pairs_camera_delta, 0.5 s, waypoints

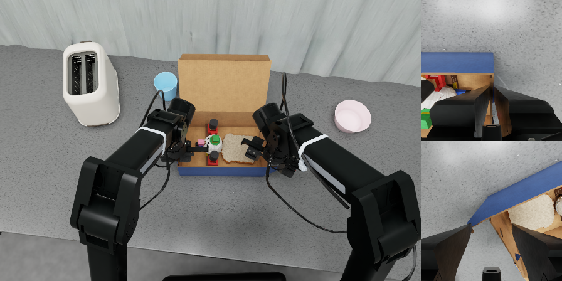R 157 62 874, 0 32 95, -89 -43 15, 56. L -92 50 912, 0 33 94, -100 -1 0, 5. Camera 956, 1 -40 -92

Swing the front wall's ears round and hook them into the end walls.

R: position x=+8 y=-3 z=+1 rotation rx=-0.3 ry=+4.9 rz=+7.3 grip=-1 | L: position x=+0 y=+0 z=+0 rotation rx=+0.3 ry=-0.1 rz=-0.4 grip=-5
